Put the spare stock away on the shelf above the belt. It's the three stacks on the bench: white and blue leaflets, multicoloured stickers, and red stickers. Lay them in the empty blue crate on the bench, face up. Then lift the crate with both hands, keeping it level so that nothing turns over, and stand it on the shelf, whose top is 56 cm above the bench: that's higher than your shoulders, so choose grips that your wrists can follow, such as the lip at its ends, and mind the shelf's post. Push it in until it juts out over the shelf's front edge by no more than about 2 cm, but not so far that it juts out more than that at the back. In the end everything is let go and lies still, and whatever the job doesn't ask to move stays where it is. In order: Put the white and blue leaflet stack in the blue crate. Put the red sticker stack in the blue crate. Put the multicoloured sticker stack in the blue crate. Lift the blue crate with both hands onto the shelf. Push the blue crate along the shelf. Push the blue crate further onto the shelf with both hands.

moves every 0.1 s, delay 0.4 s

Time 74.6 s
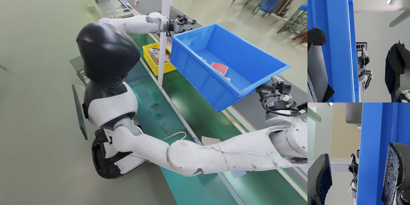C559 R626584325526496596506600502042e532614253 L568581426593495463494400499043e429594445

R468499480 L468510487
R478498486 L479510493
R478498487 L479510492
R473500484 L474510490
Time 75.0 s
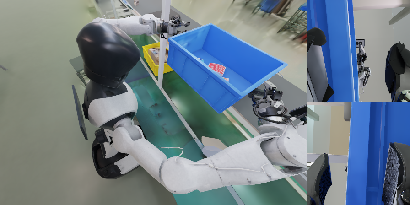C559 R617585320525497597505600502042e527616241 L558581420592495462494400499043e420594447

R468499481 L468510487e473520508
R479498487 L479507492e482516507
R479498487 L479506492
R473500484 L474507489
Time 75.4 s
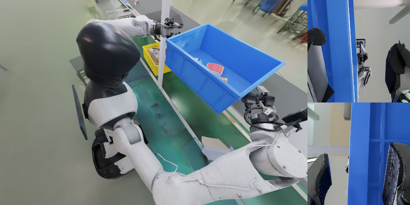C559 R605585314526498597505600501042e519622231 L546582414592495462495400499044e409598449

R467498481 L468506485
R478497488 L479505491
R477501490 L483511488
R471508490 L482519484499499502500
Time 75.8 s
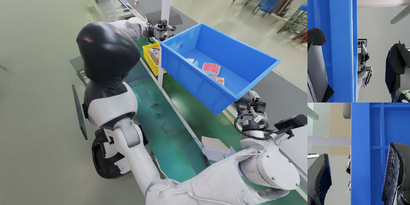C559 R597586309526498597505600501042e515629225 L537583410592496462495400499044e402603451

R467507489 L481520479
R474515503500499501500 L494527480500502503500
R481524517 L506536479500503505500
R480532527497497502500 L512546476500504506500
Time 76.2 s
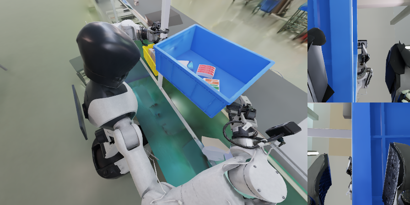C559 R588587304527498596505600501043e511639221 L528584404593496463495400499044e396609452

R500500500500500500500 L500500500500500500500
R500500500500500500500 L500500500500500500500
R503506499 L503505502
R503503498 L501506503
